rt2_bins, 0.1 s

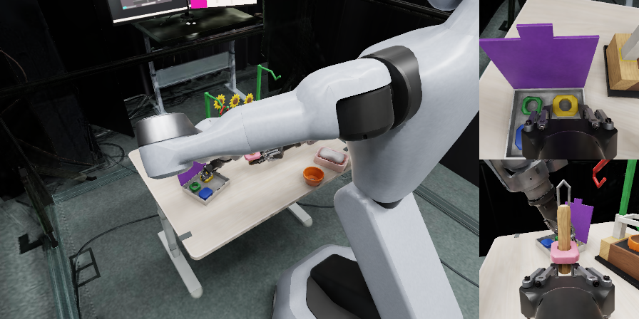R 411 122 67, 26 90 -34, 96 -28 -1, 22. L 478 276 19, 45 15 -88, 32 -95 0, 48. Camera -252 611 825, 62 -41 -67, -56 -83 -1

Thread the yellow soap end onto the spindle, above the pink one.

0 128 128 128 128 128 128 255 127 128 135 128 128 128 139
